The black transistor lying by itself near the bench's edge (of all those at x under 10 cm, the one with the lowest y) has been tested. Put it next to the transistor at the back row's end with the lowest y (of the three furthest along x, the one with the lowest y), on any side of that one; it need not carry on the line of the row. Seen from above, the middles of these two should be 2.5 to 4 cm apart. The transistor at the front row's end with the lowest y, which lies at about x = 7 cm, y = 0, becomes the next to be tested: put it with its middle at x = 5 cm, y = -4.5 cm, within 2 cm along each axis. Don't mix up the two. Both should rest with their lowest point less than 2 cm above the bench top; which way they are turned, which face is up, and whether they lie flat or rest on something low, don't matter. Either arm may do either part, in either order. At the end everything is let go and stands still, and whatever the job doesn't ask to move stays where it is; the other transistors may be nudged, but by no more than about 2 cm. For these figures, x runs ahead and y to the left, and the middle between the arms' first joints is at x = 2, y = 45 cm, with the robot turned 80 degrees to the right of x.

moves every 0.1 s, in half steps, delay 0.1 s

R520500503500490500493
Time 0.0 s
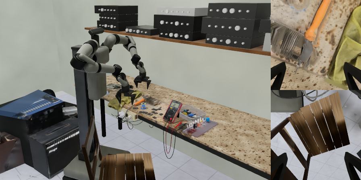C520 R488668650503600500595497469089e419582615 L518669735498600500405498532090e486581804

R543502506500480500493
R574504512500468500483
R593508517500462500488
R614514521499454498480e583528517
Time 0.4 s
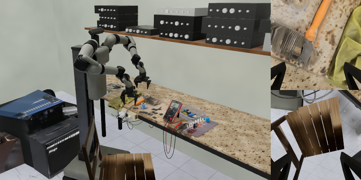C520 R497671651501600501599499484073e425585616 L518669735498600500405498532090e486581804

R617522524499448498486e587534524
R617530524497446499481
R613538525498448501489
R599552528501450502488
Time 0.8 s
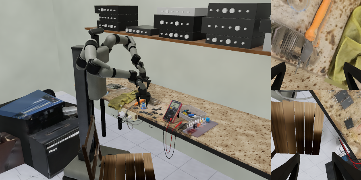C520 R524677654502600500597499523044e444594621 L518669735498600500405498532090e486581804

R587558528501450502494
R566562523501456502500
R552562520501462502500
R531552516501474502500
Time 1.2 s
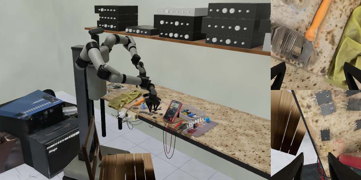C520 R537688656500600500587500550038e456603629 L518669735498600500405498532090e486581804

R517540513502484499500
R510518511502490499500
R508504504
R504498501
